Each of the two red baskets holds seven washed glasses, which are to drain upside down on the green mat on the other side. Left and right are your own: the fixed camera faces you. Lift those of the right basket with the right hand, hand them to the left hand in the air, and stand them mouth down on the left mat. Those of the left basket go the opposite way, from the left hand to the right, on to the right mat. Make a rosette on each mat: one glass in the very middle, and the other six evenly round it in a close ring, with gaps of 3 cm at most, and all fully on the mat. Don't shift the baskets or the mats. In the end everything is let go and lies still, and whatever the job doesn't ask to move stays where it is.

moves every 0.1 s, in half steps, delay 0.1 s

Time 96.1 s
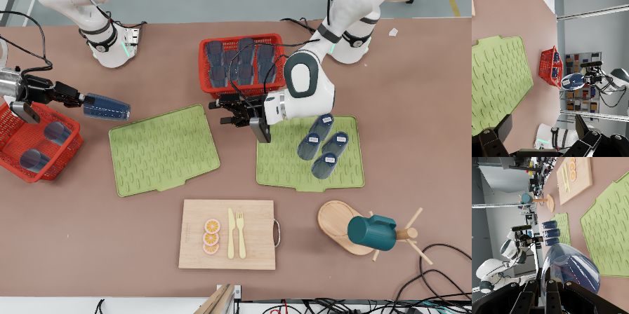C569 R392683368595529489473595511008e353593470 L477695361404528507472404506090e604608427

R586474474488482466492 L413460491503492540500
R589474473489480467492 L414460489503490540500
R591476475490482473492 L415460490502492534500
R587476477493484480492 L421462489502492531500
R566476481496488485492 L436462485499494524500
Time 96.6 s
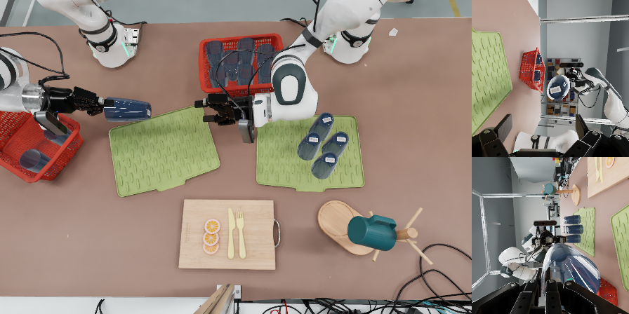C569 R408682365599510494491600503008e355595457 L465693362401512504488401500090e601613421

R555472486497490490492 L446464485499494522500
R545470489499492492492 L455464484497494518500
R542468491498494493492 L459466485497494518500
R539472491499494494492 L462468487495496516500
R532476491499496494492 L467470488497496515500
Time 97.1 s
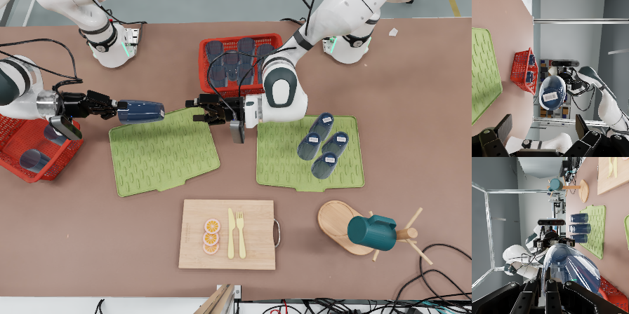C569 R417681362600505497495600501008e358597452 L458691362400506504494400498090e598616418

R530480490 L467470488495496514500
R527482490 L469470488496494512500
R527482490 L469470488496494512500
R527482490 L469472488496494512500
R527480490 L469474488495494511500
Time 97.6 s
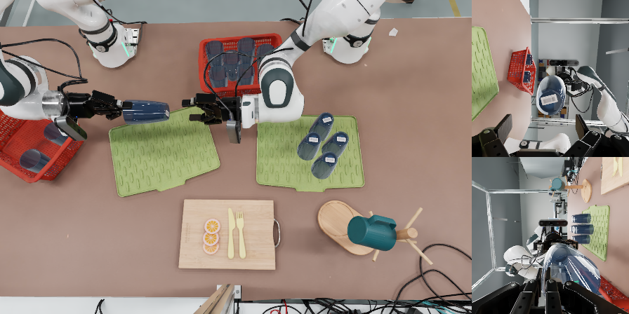C569 R421681362600504497496600501008e359597452 L456690362400504504495400498090e597618417

R522482491 L472476487496494509500
R518482493 L476478485496494509500
R512482494 L479478485496494509500
R510482493 L481478486496494509500
R510482493 L481478486496494509500
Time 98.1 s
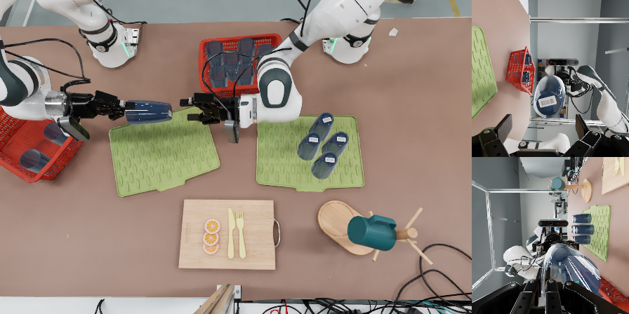C569 R423681361600505497495600500008e359597452 L454690362400504504496400499090e596618417

R510482493 L483482490497496508500
R509484494 L490488493498498506500
R505486496 L495496496
R500490500
R496494502
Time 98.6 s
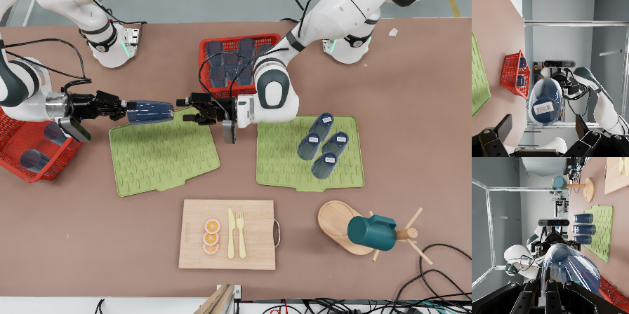C569 R425679360600504498496600499008e360597451 L452687360400500501500400500090e596619416

R493496502
R494498501 L502496501
L502496501
L502496501
L503496502
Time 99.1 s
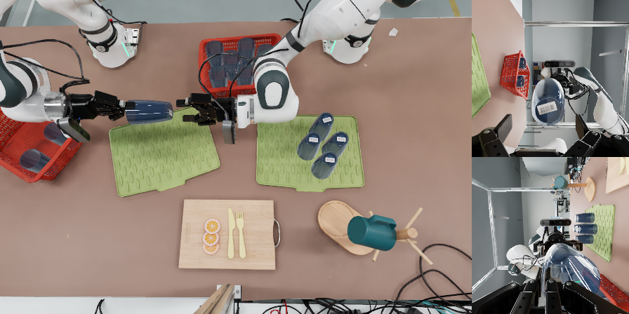C569 R424679360600503498497600501008e360597451 L452687360400500501500400500090e596620416

L503498502
L503498502
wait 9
L489498502
L478496499501502498500
L457496498501504498500
L438494494500508497500
L426500493501508496500
L419508488501506496500
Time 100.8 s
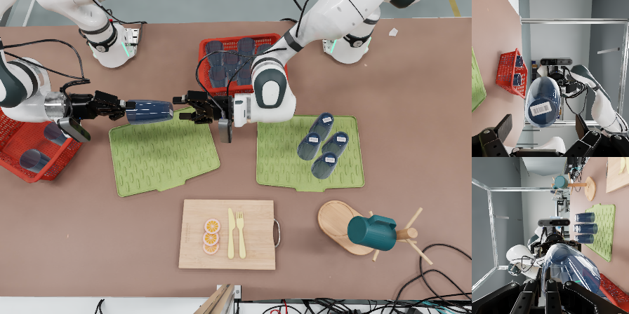C569 R424678360600503498497600501008e360597451 L448685361400498504502400501090e594621416

L425516484
L432520485
L445520484
L455518484
L466516485502500494500
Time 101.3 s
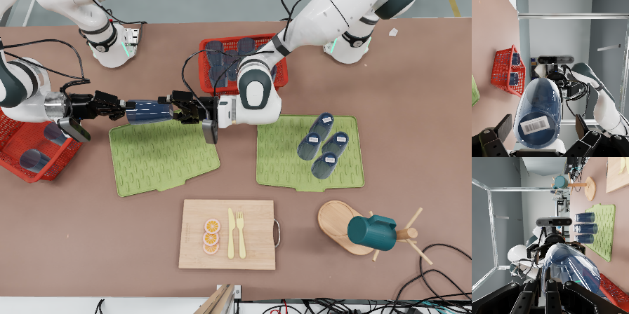C569 R424678360600503498497600501008e360597451 L438685361400498505502400501090e589626414

L476514485502500494500
L482514487502500494500
L485514489502500494500
L484514491502500494460
L484514491502500494460
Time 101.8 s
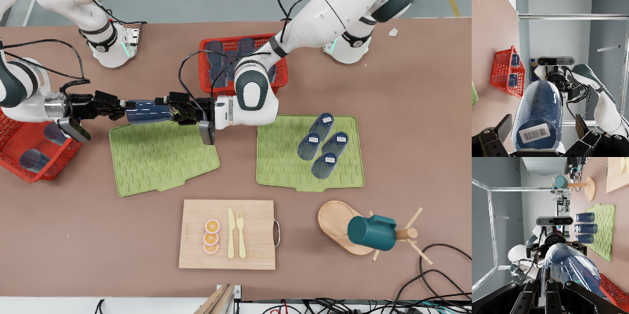C569 R424678360600503498497600501008e360597451 L437685361400498505502400501089e587628414

L486512492501500496460
L489506495501500498460
R504502505 L491500498500500500460
R505500506 L493500500500500500460
R508500506 L496500499501500498460
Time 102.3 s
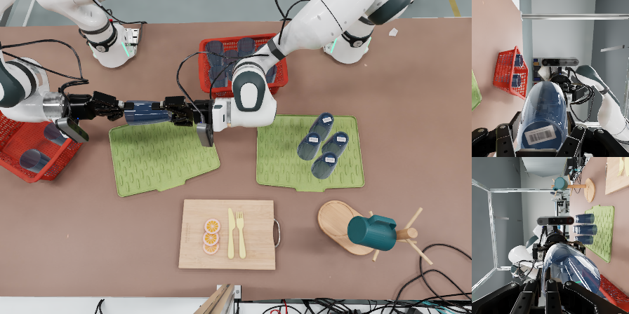C569 R423678360600503498497600500008e359597451 L435686359400500505500400500066e586629413

R510500507
R510500507
R511500508
R511500508
R508500509500496500529
